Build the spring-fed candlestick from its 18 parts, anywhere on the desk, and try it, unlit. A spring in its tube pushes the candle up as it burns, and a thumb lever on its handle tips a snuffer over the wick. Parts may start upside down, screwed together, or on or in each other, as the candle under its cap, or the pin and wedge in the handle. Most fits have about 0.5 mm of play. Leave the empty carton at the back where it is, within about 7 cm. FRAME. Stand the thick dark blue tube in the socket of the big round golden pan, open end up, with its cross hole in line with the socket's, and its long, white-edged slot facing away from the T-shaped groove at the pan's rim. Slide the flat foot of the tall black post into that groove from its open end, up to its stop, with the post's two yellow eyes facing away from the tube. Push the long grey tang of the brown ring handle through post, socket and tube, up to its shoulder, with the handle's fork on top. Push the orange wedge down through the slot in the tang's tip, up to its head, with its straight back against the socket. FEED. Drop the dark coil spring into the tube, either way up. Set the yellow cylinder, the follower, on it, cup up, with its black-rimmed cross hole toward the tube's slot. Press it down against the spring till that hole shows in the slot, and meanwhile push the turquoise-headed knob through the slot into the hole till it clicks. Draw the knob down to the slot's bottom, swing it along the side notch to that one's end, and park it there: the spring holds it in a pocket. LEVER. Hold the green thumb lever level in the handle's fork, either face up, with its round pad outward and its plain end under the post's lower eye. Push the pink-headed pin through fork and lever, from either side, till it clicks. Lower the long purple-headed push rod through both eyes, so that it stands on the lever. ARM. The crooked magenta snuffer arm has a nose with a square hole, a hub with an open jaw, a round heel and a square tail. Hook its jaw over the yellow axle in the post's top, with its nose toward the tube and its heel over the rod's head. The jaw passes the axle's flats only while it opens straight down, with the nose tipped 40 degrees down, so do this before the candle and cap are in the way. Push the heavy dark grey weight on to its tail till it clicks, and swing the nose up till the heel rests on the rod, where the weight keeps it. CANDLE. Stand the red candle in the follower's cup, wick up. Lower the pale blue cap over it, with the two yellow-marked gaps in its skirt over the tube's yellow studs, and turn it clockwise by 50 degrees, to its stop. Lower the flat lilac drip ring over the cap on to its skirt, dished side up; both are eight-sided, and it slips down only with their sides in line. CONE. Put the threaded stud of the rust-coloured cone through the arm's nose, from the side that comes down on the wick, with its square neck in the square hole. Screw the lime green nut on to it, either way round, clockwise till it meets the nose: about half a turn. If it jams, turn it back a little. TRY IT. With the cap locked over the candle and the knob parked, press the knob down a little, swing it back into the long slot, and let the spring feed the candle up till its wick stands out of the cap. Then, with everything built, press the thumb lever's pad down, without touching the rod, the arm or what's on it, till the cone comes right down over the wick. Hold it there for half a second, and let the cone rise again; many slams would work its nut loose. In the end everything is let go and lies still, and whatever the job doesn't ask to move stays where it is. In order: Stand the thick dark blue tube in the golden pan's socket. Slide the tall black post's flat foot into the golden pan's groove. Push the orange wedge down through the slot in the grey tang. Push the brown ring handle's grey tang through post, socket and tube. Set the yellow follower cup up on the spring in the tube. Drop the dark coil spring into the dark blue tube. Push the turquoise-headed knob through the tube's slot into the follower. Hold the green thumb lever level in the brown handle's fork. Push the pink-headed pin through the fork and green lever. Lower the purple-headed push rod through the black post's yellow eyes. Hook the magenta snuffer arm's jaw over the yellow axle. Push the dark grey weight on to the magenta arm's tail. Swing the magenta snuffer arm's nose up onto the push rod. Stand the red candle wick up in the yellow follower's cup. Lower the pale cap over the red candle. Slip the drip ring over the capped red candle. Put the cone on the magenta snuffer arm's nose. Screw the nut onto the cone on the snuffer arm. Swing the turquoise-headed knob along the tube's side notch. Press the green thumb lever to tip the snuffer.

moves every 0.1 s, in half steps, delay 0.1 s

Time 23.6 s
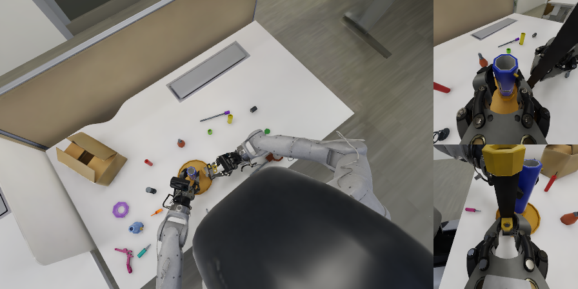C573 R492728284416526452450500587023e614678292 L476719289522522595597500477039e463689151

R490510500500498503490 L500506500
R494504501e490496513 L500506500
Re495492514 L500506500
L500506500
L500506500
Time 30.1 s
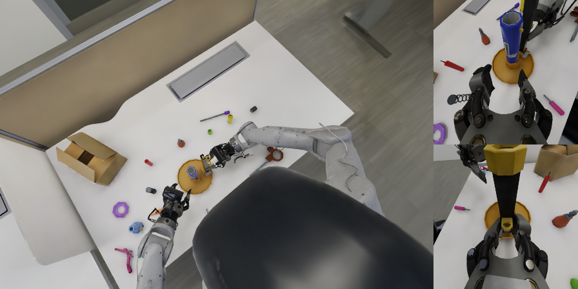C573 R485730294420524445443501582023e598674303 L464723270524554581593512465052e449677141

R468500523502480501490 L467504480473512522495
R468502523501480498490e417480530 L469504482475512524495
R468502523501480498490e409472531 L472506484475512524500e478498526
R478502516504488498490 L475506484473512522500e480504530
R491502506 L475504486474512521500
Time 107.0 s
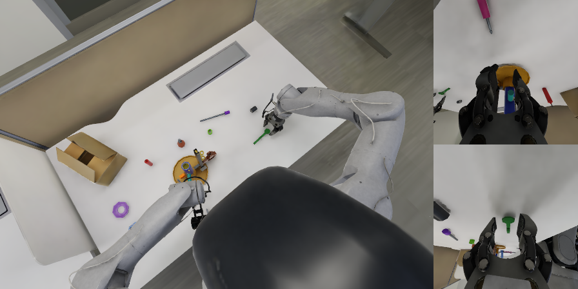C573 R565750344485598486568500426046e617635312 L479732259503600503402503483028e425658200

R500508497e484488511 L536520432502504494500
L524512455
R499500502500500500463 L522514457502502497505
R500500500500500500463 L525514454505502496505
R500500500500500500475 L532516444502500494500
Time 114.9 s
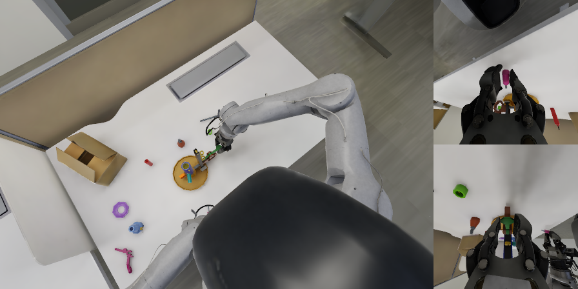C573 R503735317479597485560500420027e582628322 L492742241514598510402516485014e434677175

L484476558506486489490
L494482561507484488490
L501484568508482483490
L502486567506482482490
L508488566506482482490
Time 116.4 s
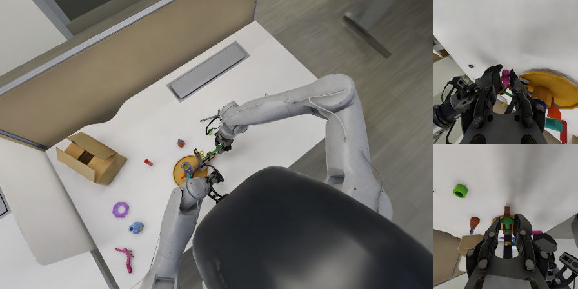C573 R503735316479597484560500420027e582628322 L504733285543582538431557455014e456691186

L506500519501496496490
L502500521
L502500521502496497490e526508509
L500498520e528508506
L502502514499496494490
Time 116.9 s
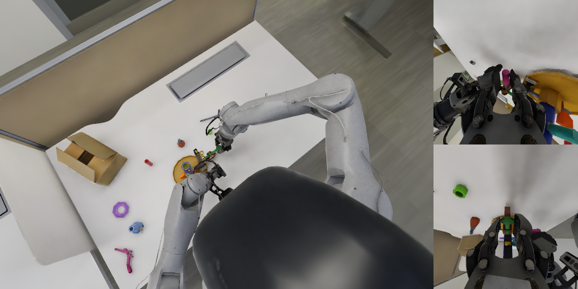C573 R503735316479597484560500420027e582628322 L505733290544580540434559454014e461692189

L501500516
L499500514500496497490
L499498514
L498500509
L499500504e512504501
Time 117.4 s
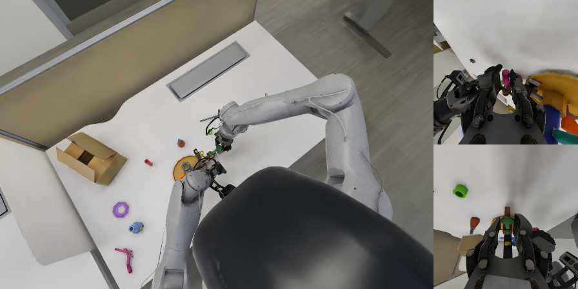C573 R503735316479597484560500420027e582628322 L505733293545580541436560452014e464693190

Le511504498
hold
hold
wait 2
L499502502502498501490
L495502506
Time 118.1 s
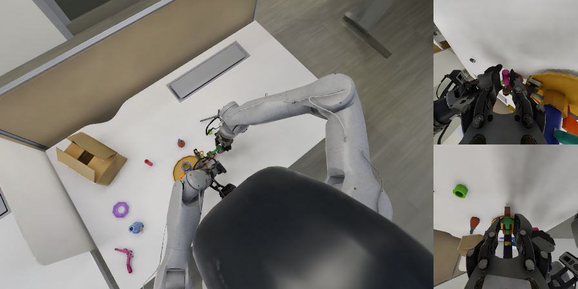C573 R503735316479597484560500420027e582628322 L505733293544579541436560452014e465693191

L493500510
L490498513
L491498516e512500511
L489498514e512500511
L489500514
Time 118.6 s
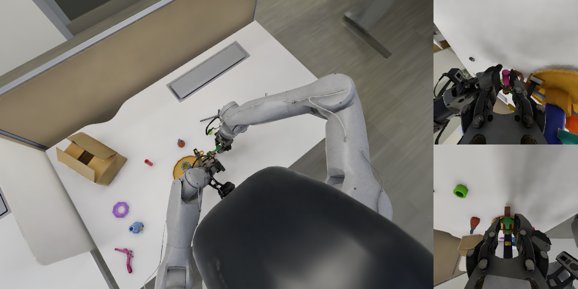C573 R503735317479597485560500420027e582628322 L503733296544579542436561452014e466693193

L490500513
L488500513
L486500515
L486500515
L488500513
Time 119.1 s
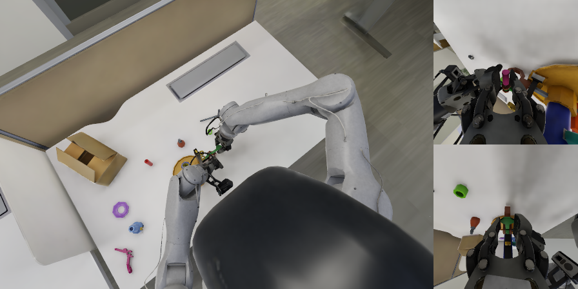C573 R503735317479597485560500420027e582628322 L501733299545579542436561452014e466692195

L489500512
L492500507
L495500504
L496500502
L496500502
L496500502
L496500502
L496500502
hold
R500500500501498498514 L498500503500500500514
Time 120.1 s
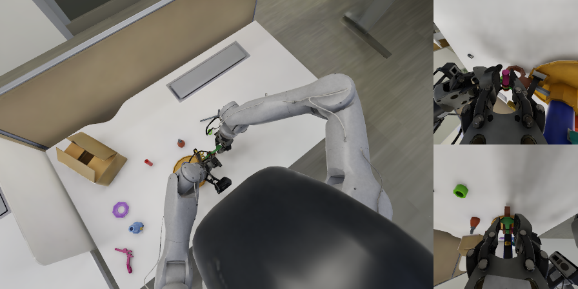C573 R503735317479597485560500420027e582628322 L500733300545579542437561452014e466692196

R500500500501498498514 L498500503500500500514
R497500500500500500511 L499500502500500500512
L504500498
L504500498
L504500498
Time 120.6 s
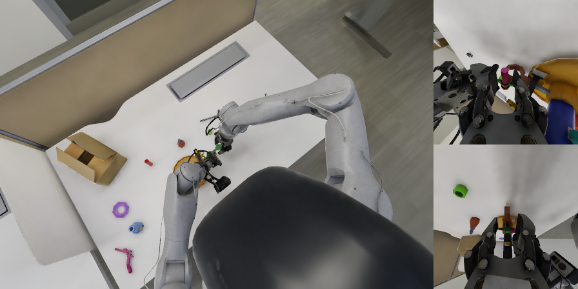C573 R503735317480597485560500420039e582627322 L499733300544579542437561452027e464692195

hold
R509468512501500498500 L491466486
R518436523503502500500 L479432474
R517450548507508498500 L462434467506496502500
R516480562509512494500 L456452459507494500500
R516496562509510494500e513514500 L462472451503494500500
R515506564509512494500e509522502 L459480452504494501500
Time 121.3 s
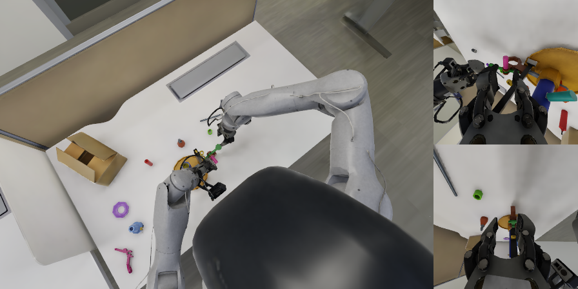C573 R507727327483598491556502417039e585624321 L492720291543578545438562452027e459691187

R514516568509514494500 L457486448506494499500
R516520572512514491500 L452490444504492501500
R510514550508510493500 L464492461504494501500
R511516548508510493500e494520501 L464496461504494501500
R514518561510512493500e492526501 L458496453503494502500e484488438
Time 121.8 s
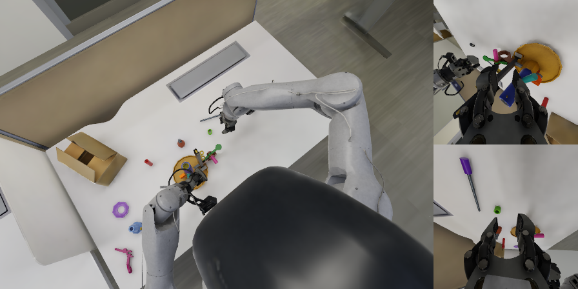C573 R510730343488599501547506412039e584628322 L482717280541576550440564452027e456691173

R514520571510514493500 L449498444503492502500e484484428
R510516550506510495500 L463498460503494502500
R508516549506510495500 L463502460502494504500
R511520558510510493500 L456502452502494504500
R515520569512512491500e478532499 L448504443502492504500
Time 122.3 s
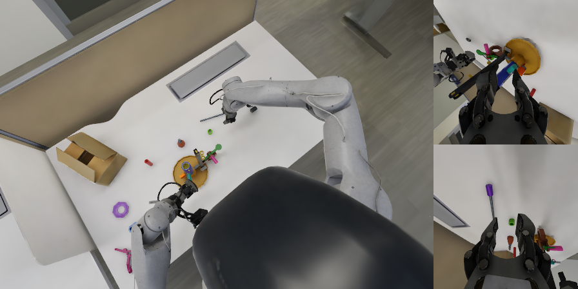C573 R513734358494599509538511408039e580632322 L472717268537576554441564451027e454688159

R511516546506510495500e488530499 L466502459502494504500
R505524526502508497500 L466504459502494504500
R504532525502504497500 L459504452502494504500
R504538528505504496500 L449508441501492506500e529484442
R506528519 L466506459499494504500e528494463
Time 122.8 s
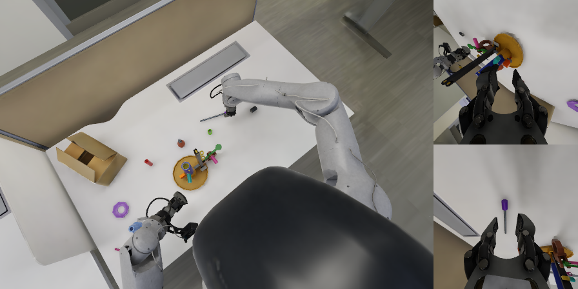C573 R515740368498599515532515406039e575638321 L461718257531575558441563450027e457684145

R504514505 L466508459499494504500
L459506452502494507500
L452512441500494507500
Re506512499 L467508458499496504500e529490472
Re506512499 L467508458498494506500e534494475
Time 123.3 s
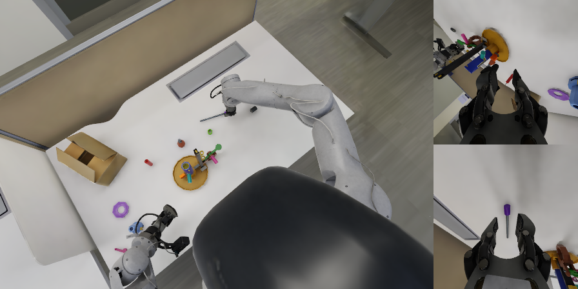C573 R515742369499599516532515407039e574640321 L452720245525577559440560448027e463680134

L462510451500494507500
L455514441498494509500
L468510459498496506500
L468510456497496508500e530490480
L461512448498496509500e540488477
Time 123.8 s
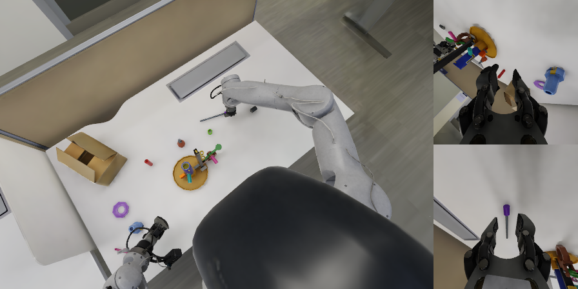C573 R515742369499599515532515406039e574641321 L444722234518578559437556446027e470676128

L456516439497494510500
L468512456498496506500
L469514454497496508500
L463514447496496512500
L458518436495496514500
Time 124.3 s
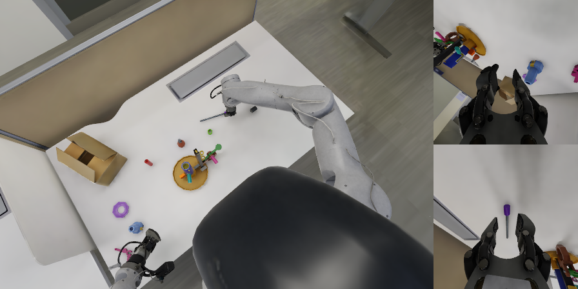C573 R515742369499599515532515406039e574641321 L434725222510580559434549443027e476672123

L471514456497498508500e526494492
L471516453494498508500e526496495
L463514447496498512500
L458518436494498515500
L473514452493498510500
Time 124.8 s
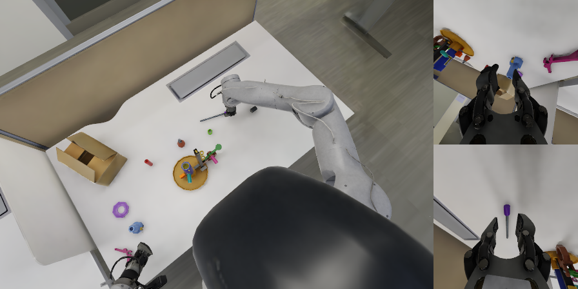C573 R515742369499599515532515406039e574641321 L426728209501583556429540442027e482669119

L473514452493500510500
L467516445492504517500
L461520433488502519500
L476514455493500510500
L475514456490504513500
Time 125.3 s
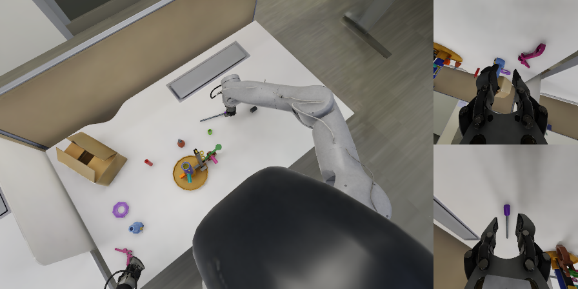C573 R515742369499599515532515406039e574641321 L419732197492586550424527441027e485665116

L470516450486510519500
L475516451485508516500
L478520463485512516500
L480522470484514518500
L487518480486510515500
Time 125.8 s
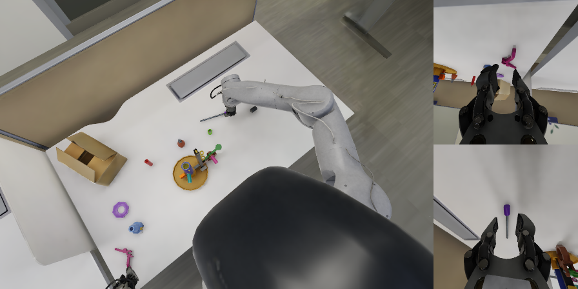C573 R515742369499599515532515406039e574641321 L412736187482590540415506447027e485662115

L495518494492506507500
L498520503496504502500
L495518504498502503500
L494514505498502503500
L495514504
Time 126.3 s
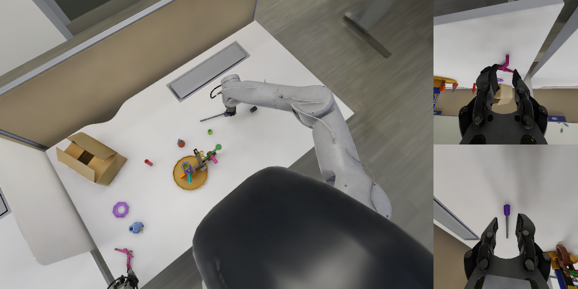C573 R515742369499599515532515406039e574641321 L411740187479591537413500450027e483662115

L494514505498502503500
L495514504
L498508503
L497504500
hold
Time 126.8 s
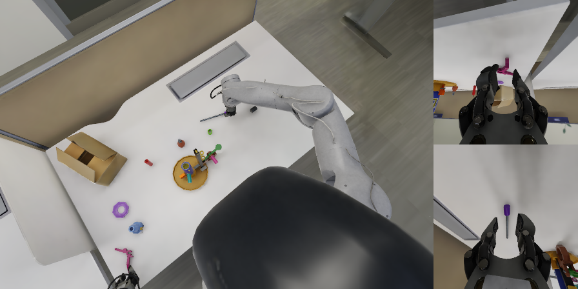C573 R515742369499599515532515406039e574641320 L410742188479591536413499451027e482663115

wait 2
R498514503
R498524506
R498528503
R497524500
R497520500
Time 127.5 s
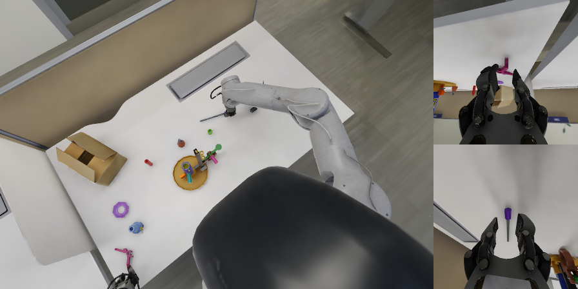C573 R515747370499599515531515406039e572644320 L410742187478591536413499451027e482663115

R497516500
R499516502
R497514500
R497512500
R497510500
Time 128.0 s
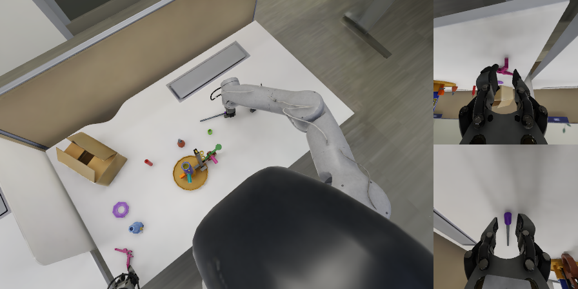C573 R515750370499599515531515406039e570646319 L410742187478591536413499451027e482663115

R498506499500500500461
R498502499500500500461
R498502499500500500474
R498502499500500500486
R498500499500500500486
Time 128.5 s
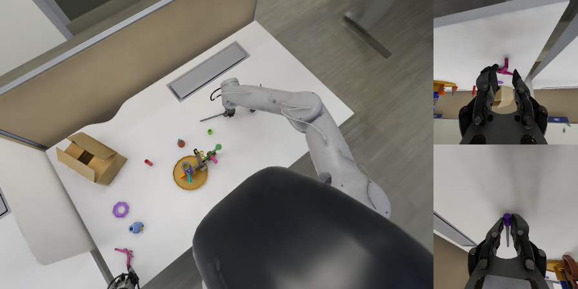C573 R515751371499599515531515406015e570645319 L410742187478591536413499451027e482663115

R498500499500500500486
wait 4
R500466507504498498490
R502432514507498498490
R501422538518494493490
R503432555527492490490
R501446551531488488490
R502450547534486488490
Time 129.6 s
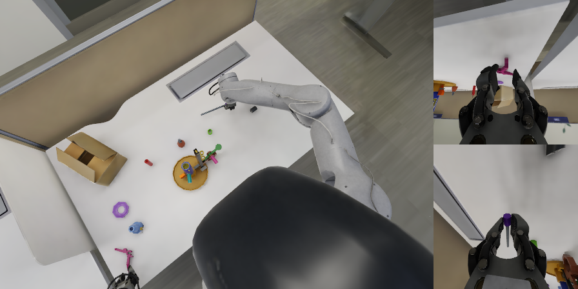C573 R516736379505594533539528412015e572639321 L410742187478591536413499451027e482663115

R503452542535486486490e510490503
R503454540535486486490e512494501
R499458532533486490490
R501460528533486490490
R501456528534486491490
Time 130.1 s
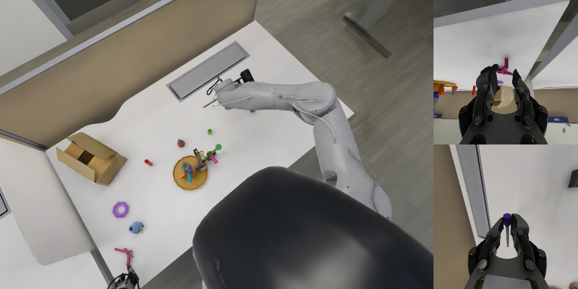C573 R516725389509578562554548431015e574636321 L410742187478591536413499451027e482663115

R500458527534484491490
R500460523534484491490
R500460520534484491490
R500460517533482492490
R500460517533482492490e520502500
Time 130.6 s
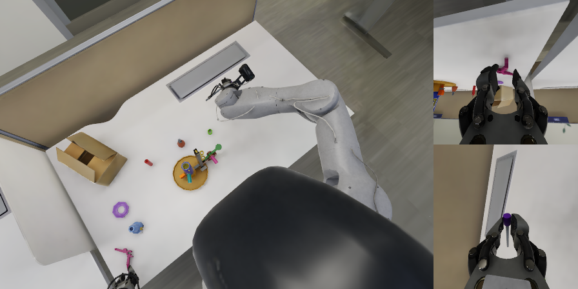C573 R515714395503554584567562458015e576634321 L410742187478591536413499451027e482663115

R502460514533482492490e522506501
R501466508531482496490
R501468506531480496490
R501466506532478494490
R498464503532478494490
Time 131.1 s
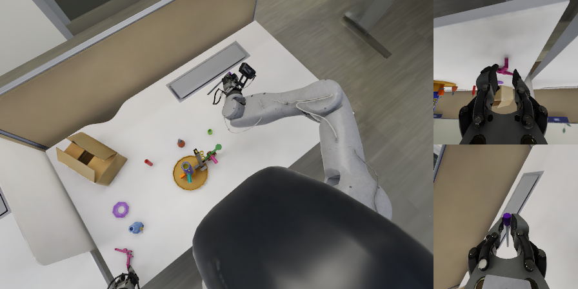C573 R514704398488526596575566491015e579634322 L410742187478591536413499451027e482663115

R499464502531478496490
R497464498530478497490
R499464494531478496490
R497466490530476497490
R497468490530474497490e527510498
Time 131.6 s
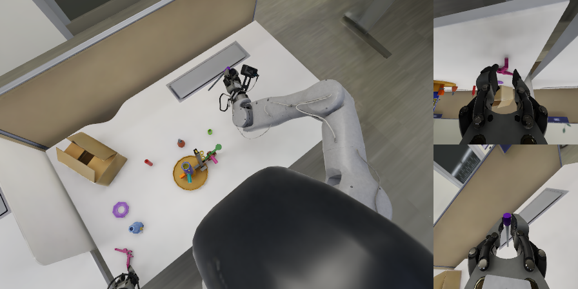C573 R512695396467499594574561526015e582634322 L410742187478591536413499451027e482663115

R497468488528474496490e531510498
R502470487527476498490
R500468483525476496490
R497470480525474496490
R494466475525472496490
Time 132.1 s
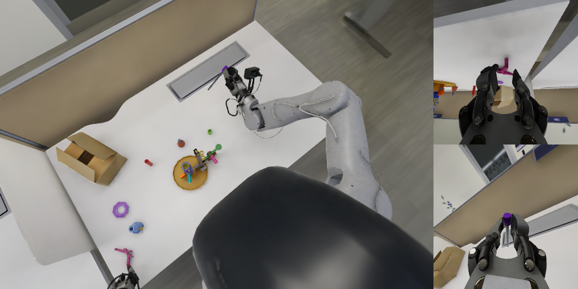C573 R509687391444479580565549558015e587635321 L410742187478591536413499451027e482663115

R493468472525472496490e534508495
R493466470524470498490e539510494
R499470472521472498490
R496472465521470496490
R492470461521468496490
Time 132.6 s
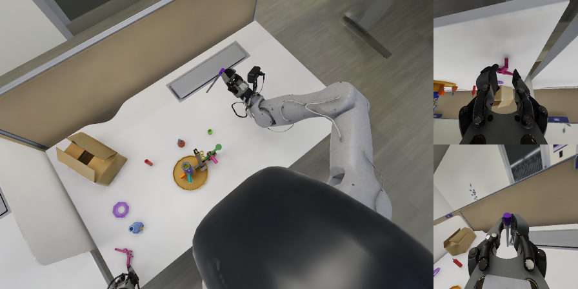C573 R505679380423467554545532583015e593635320 L410742187478591536413499451027e482663115

R490468457521470496490e532498494
R488468453519470494490e536500492
R493468452516470495490
R490470447518468493490
R485468444518466493490
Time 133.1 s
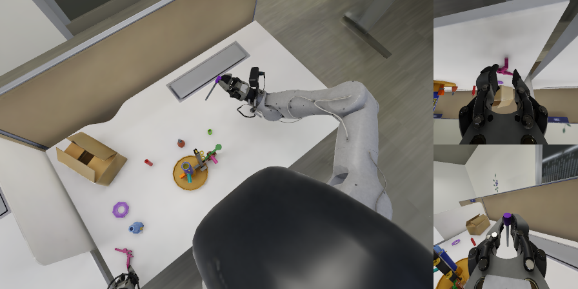C573 R501673366409466522518515597015e598633319 L410742187478591536413499451027e482663115

R485470441515466494490e522490494
R492478467508482496490e525500494
R496476469507484498490
R488480443510472493490
R488478459509480494490
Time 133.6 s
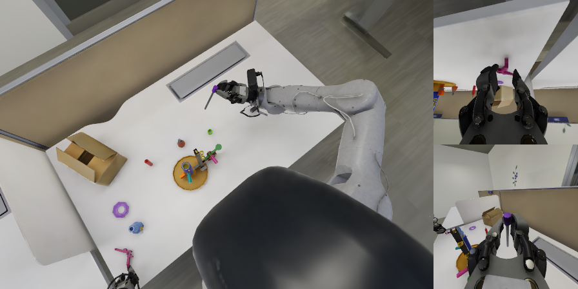C573 R497669352404471495493505600015e601631319 L410742187478591536413499451027e482663115

R488480459506482495490
R485480441509474492490e514490495
R487480450508478493490e514494495
R488476453506480495490
R486480439506476492490
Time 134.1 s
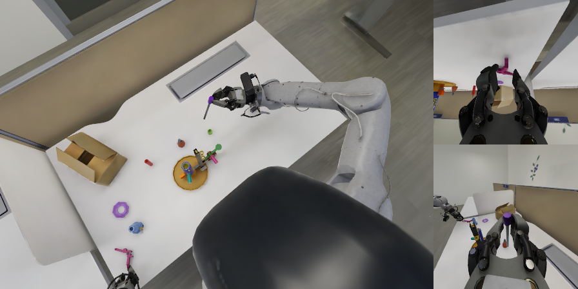C573 R494666339405479475475501597015e602627318 L410742187478591536413499451027e482663115

R486480442508478493490
R485482441506478492490
R482482434506476489490
R482482431507476490490
R482484431506478492490
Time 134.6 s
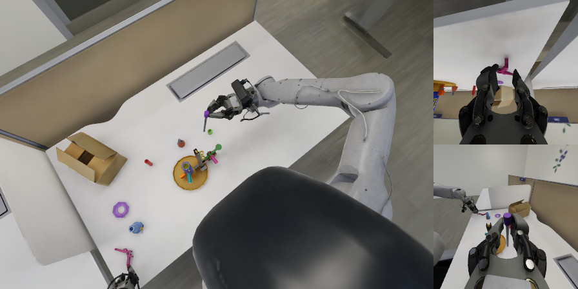C573 R490662323411489455455499589015e602622318 L410742187478591536413499451027e482663115

R483486432504480491490
R486488439503482492490
R489488452504486495490
R493492472502492497490
R491498478501496498490
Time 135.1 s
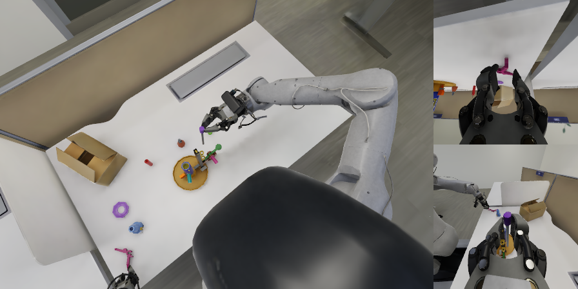C573 R487661310417497444444500583015e599618318 L410742187478591536413499451027e482663115

R490504480501496498490
R490506477501494498490
R492504481
R492504484501498498490
R492502484
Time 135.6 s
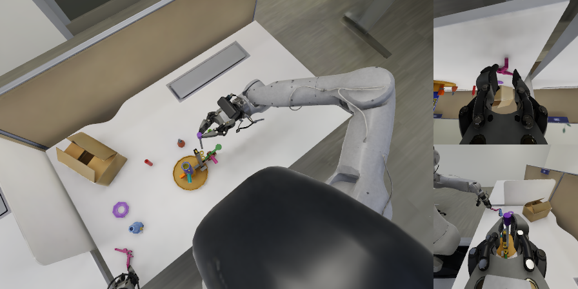C573 R485663305419499441441500581015e597617319 L410742187478591536413499451027e482663115

R494502485501496498490
R494502485
R494502488
R496500495e489490502
R498498499e490490500
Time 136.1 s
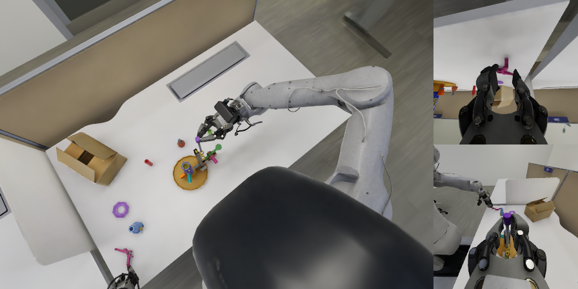C573 R484664302420499440440501580015e595617319 L410742187478591536413499451027e482663115

hold
R497496500
R499494502
hold
hold
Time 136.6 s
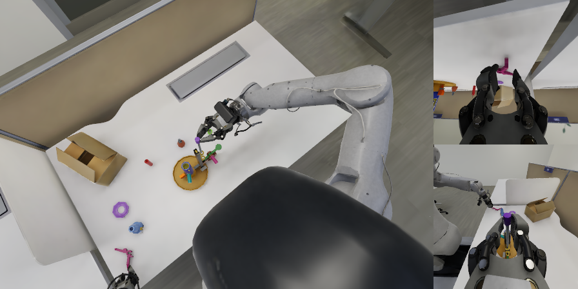C573 R484663302420500440440500580015e595616319 L410742187478591536413499451027e482663115

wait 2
R503500500
R504500501
R504506501
R503512500
R500518500
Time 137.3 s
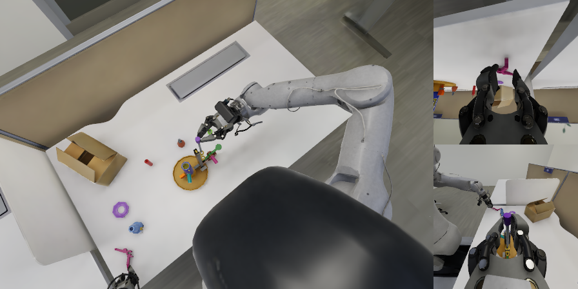C573 R485664302420499440440500580015e595616319 L410742187478591536413499451027e482663115

R500520500
R500518500
R500516500
R500516500e483500502
R500518497e483500502
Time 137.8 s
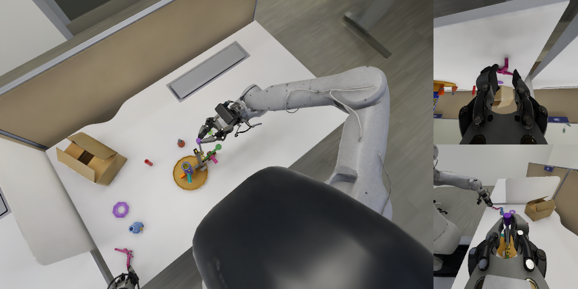C573 R485667303420499440440500580015e593618320 L410742187478591536413499451027e482663115

R500520497
R500518500
R500518500
R500518500
R501518498
